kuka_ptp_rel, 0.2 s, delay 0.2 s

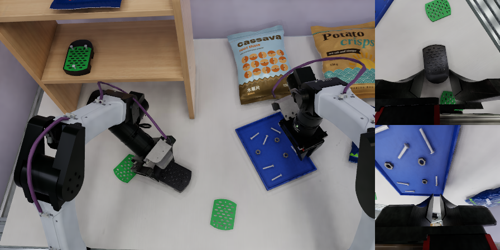R joints 12 114 79 -55 0 -16, 320 -249 39, -1 0 -100, 46 -89 0, 18. L joints -15 120 77 -68 46 116, 274 128 31, -42 -63 -65, -84 55 2, 66. Camera -14 -12 852, 46 9 -88, 4 -100 -8

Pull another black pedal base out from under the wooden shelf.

R: PTP_REL {A1 0.40, A2 1.55, A3 2.01, A4 -0.28, A5 -0.13, A6 -0.06}
R: GRIP(18.1)
L: PTP_REL {A1 0.04, A2 0.51, A3 0.29, A4 -0.43, A5 -0.09, A6 0.63}
L: GRIP(82.6)
